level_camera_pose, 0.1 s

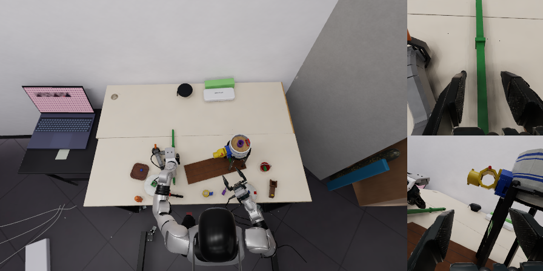R 115 959 264, -53 -34 77, 83 -36 42, 69. L -185 1072 401, -7 66 75, 100 1 9, 42. Camera 1116, -1 90 44, 100 1 0
R529740316447466577583464542069 L454768350493566575600501509042

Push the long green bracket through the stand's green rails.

R529740316446466577583464542070 L454769352493565576600501509041
